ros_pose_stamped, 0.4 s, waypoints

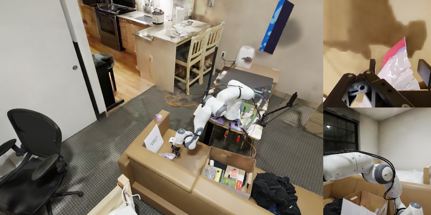R 535 -381 38, 12 -10 -99, 61 79 -1, 66. Camera 1578 46 1680, -65 -36 -66, -48 87 0
pose: {position: {x: 0.5348, y: -0.3814, z: 0.0376}, orientation: {x: 0.321, y: 0.944, z: -0.028, w: 0.074}}
gripper: {position: 0.0664}

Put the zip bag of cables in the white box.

pose: {position: {x: 0.5377, y: -0.3843, z: 0.0244}, orientation: {x: 0.320, y: 0.944, z: -0.030, w: 0.073}}
gripper: {position: 0.0665}
